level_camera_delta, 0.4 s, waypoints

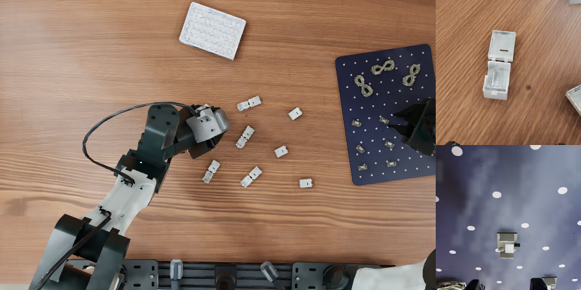R 381 848 51, -37 91 18, -42 1 -91, 24. L -3 851 54, 74 57 36, 45 -1 -89, 34. Camera 894, -1 100 0, 100 1 0

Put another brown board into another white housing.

R496509500498501503499 L500501500500500500499
